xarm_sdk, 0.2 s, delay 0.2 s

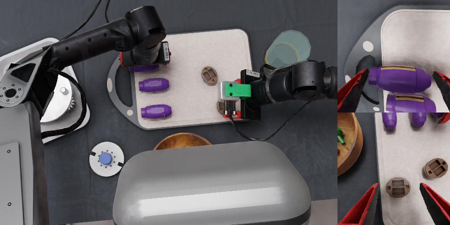R 328 -127 65, 7 57 -82, 99 -13 -1, 59. L 453 62 29, -1 6 -100, -1 -100 -6, 91. Camera 154 39 1038, 17 -2 -99, -12 -99 0
right.set_servo_cartesian([327.7, -126.9, 64.5, -179.5, -35.0, 82.3])
right.set_gripper_position(547)
left.set_servo_cartesian([453.3, 61.9, 29.3, -176.5, 0.8, -0.6])
left.set_gripper_position(846)

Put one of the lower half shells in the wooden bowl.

right.set_servo_cartesian([328.8, -127.0, 62.4, -179.6, -35.4, 82.5])
right.set_gripper_position(551)
left.set_servo_cartesian([453.1, 61.4, 28.1, -176.6, 0.6, -0.5])
left.set_gripper_position(847)
